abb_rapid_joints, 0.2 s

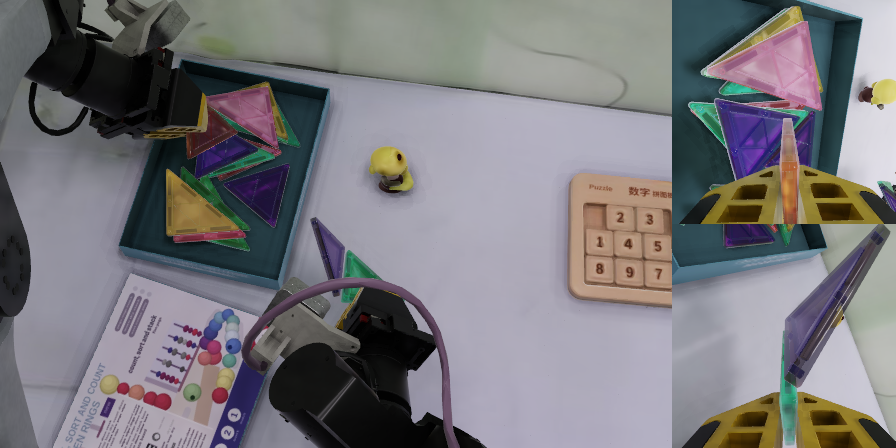R joints 59 85 30 10 41 -28, 264 -6 79, 84 12 -52, 52 -42 74, 5. L joints 9 130 102 -67 42 10, 430 182 67, 5 -67 -74, -1 -74 67, 5. Camera 56 -2 817, 35 4 -94, 11 -99 0
T_ROB_R: MoveAbsJ [58.6,84.8,30.3,10.1,41.2,-28.0], vmax, fine, tool0;
T_ROB_R: g_MoveTo 4.8;
T_ROB_L: MoveAbsJ [8.7,129.7,102.3,-66.9,42.1,9.8], vmax, fine, tool0;
T_ROB_L: g_MoveTo 5.2;

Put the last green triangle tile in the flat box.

T_ROB_R: MoveAbsJ [58.7,84.8,30.1,9.8,41.0,-27.7], vmax, fine, tool0;
T_ROB_R: g_MoveTo 0.0;
T_ROB_L: MoveAbsJ [8.7,130.3,101.0,-68.5,44.0,10.2], vmax, fine, tool0;
T_ROB_L: g_MoveTo 0.0;
